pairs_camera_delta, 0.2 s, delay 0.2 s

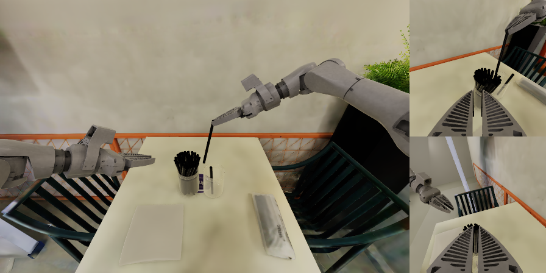R 42 -56 643, -86 40 33, 18 -38 91, 8. L -199 82 595, 57 10 81, 78 25 -58, 17. Base. Camera 660, 0 -83 -56

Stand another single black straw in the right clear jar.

R: position x=+27 y=+11 z=-24 rotation rx=+6.2 ry=+3.3 rz=-2.3 grip=-2 | L: position x=+0 y=+0 z=+0 grip=-1 | base forward=+0 left=+0 turn_left=+0.0
